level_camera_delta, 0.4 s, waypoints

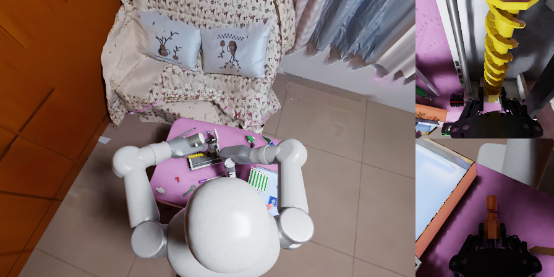R 132 1230 132, 16 71 -68, -98 0 -22, 24. L 1 1183 388, 32 95 7, -26 1 97, 24. Camera 1262, -1 93 37, 100 2 0

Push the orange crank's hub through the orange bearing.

R497466516501508502476 L507522502501500499476
